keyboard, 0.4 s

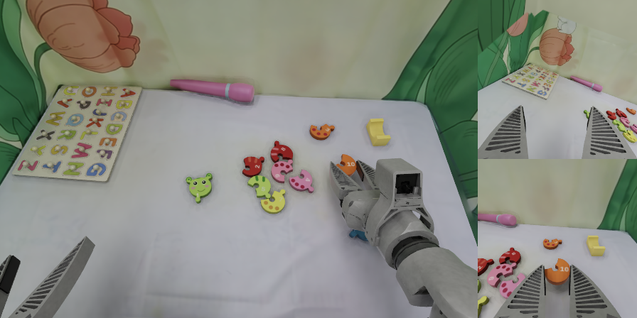R 208 513 293, -3 54 84, 100 -1 5, 46. L -279 406 96, 1 39 92, 95 -29 11, 119. Camera 562, -2 85 53, 100 3 0

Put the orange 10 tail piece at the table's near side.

R> x14
